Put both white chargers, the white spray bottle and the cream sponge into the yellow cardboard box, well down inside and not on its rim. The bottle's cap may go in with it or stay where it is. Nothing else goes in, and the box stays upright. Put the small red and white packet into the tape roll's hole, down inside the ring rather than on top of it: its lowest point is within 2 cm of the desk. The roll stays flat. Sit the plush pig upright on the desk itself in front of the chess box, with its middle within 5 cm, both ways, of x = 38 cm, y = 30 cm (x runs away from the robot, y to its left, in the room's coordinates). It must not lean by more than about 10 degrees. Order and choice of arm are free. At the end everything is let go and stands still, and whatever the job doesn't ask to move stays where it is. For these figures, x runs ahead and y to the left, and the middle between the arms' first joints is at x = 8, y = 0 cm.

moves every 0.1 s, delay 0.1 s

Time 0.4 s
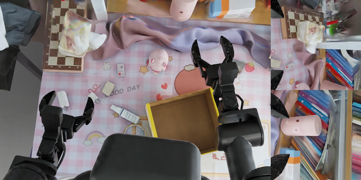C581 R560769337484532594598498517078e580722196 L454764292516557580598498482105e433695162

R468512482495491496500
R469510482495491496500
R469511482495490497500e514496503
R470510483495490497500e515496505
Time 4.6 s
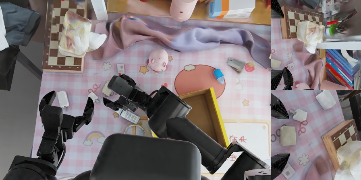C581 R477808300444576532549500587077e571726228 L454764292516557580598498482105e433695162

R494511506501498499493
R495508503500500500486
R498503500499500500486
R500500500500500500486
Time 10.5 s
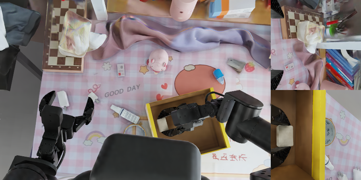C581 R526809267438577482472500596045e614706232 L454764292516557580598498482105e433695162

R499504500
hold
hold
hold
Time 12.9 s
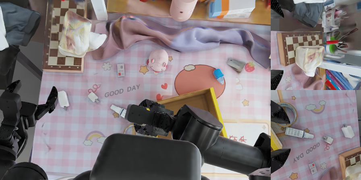C581 R502780274461590520528491595057e593719229 L425767301515558580598499482105e415696171

R479514499500508497500
R482517499500509496500
R490512495499506497500e473510475
R495506489497501498500e488504486
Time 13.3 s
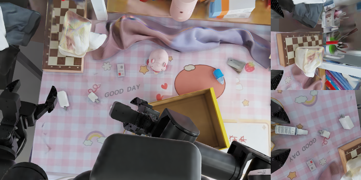C581 R496784277466590527538487592057e581725225 L425767301515557580598499482105e415696171

R498503491e500500498
R500502497e504499503
R500501498e505499504
Re505499504
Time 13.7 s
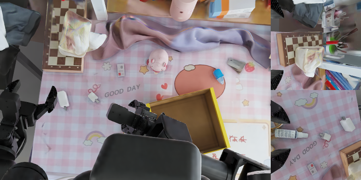C581 R495785274467591525538489592057e577726221 L425767301515558580598498482105e415696171

Re505499504
Re505499504
Re505499504
Re505499504
R498510501500503499500
R495521502501505498500
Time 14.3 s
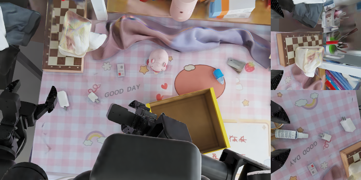C581 R495786275468591525538489592057e576726220 L425767301516557580598498482105e415696171

R494529501501506497500
R494531502500507497500
R494531503500508497500
R495531503500508497500
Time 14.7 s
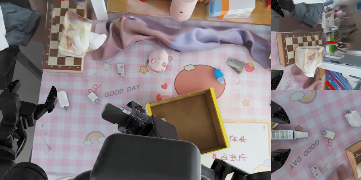C581 R493797276473592529546485588057e568727214 L425767301516557580598498482105e415696171

R495531503500506497500
R495530504500504498500
R496523505500502499493
R498518504499501500493
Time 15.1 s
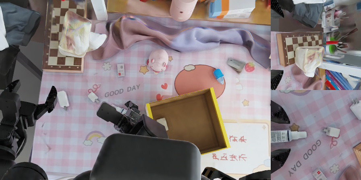C581 R490808278479592531552483584056e560727211 L425767301516557580598498482105e415696171

R499509504500500500486
R501502504501500500486
R500499503501500500486
R500499502500500500486
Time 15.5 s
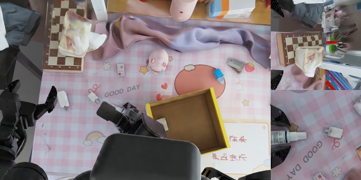C581 R489812278478593531552484584041e558727211 L425767301516557580598498482105e415696171

R501499502500500500486
R500499502500500500486
R500499501500500500486
R500500501500500500493
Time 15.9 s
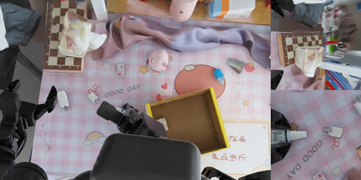C581 R490812279479593531552484584031e558727211 L425767301516557580598498482105e415696171

R500500500500500500493
R500492500500500500493
R500484500
R499475501
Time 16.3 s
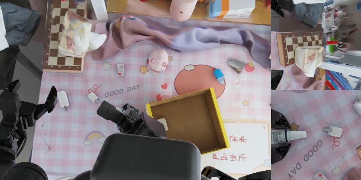C581 R490810279479593530552484584031e558727212 L425767301516557580598498482105e415696171

R499471501
R498482502
R498494502
hold
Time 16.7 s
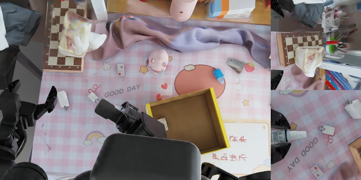C581 R489802279478593531552484584031e560727213 L425767301516557580598498482105e415696171

hold
R501489499500497500490
R501477500500494500490
R500466504502491500490
R500463504502489500490
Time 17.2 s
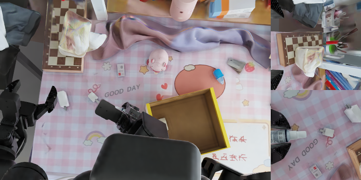C581 R490796278477593529547485587030e562727217 L425767301516557580598498482105e415696171

R504463503501488501490
R507466496500488500490
R518470499501488500490
R524474499500487500490
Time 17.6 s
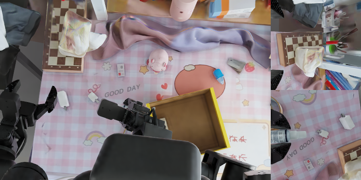C581 R494780277471593524530485594030e571726222 L425766301516557580598498482105e415696171

R532480504502488500490
R532486503502488500490e541491492
R535493500500489500490e541489481
R536498499500489500490
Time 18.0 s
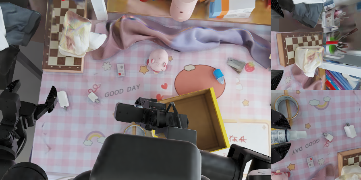C581 R505775278468593520514484598030e585723224 L425766301516557580598498482105e415696171

R537501501500489500490
R537502502500490500490
R538504503501490499490
R537506502501489499490
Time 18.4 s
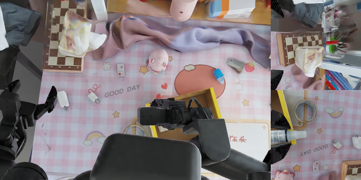C581 R519775276465593513497485599030e603715219 L425766301516557580598498482105e415696171

R536509502501489500490
R536511503501490500490
R536517502501490499490
R534520502501490498490
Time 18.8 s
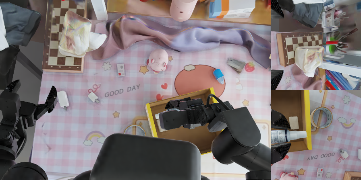C581 R532779276462592508481483597030e617704216 L425766301516557580598498482105e415696171

R529525501500490498490
R525528501500490499490
R520531502500490499490
R516533502500490499490
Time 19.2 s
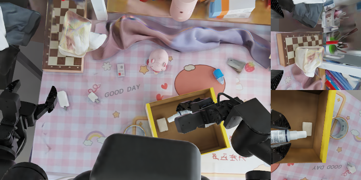C581 R542789275462592502465483592030e622698217 L425766301516557580598498482105e415696171

R508531501500492500490
R504527501500494500490
R501522501500495500490
R500512501
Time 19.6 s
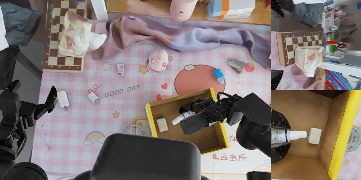C581 R545802275463593497454484587030e620700220 L425766301516557580598498482105e415696171

R499510501
R498511501
R499511500
R499508501
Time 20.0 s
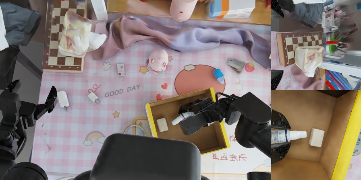C581 R545806275463593497454484587030e619702221 L425766301516557580598498482105e415696171

R499507501
R498507501
R498508500
R498507500
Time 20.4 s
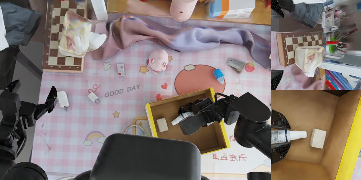C581 R545809275463593497454484587030e617703222 L425766301516557580598498482105e415696171

R499504501
hold
hold
hold
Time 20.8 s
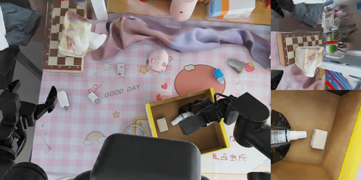C581 R545810275463593497454484587030e617704222 L425766301516557580598498482105e415696171

hold
hold
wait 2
R500499500500499500514
R500499500500499500514
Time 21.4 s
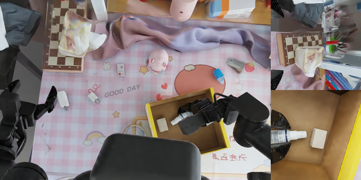C581 R545810275462593497454484587031e617704222 L425766301516557580598498482105e415696171

R501490500500500500511
R501481499
R500467500504495499500
R500457499507489498500
